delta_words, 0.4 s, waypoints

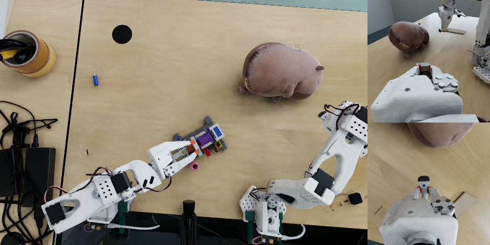R 351 597 82, 17 98 9, 76 -19 62, 10. L 20 539 3, 85 33 40, 42 2 -91, 13. Camera 669, 0 99 12, 100 0 0

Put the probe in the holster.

R left 35 up 56 away 45 tipaway 11 ccw 40 tipright 21 close 10 L down 4 near 1 close 4
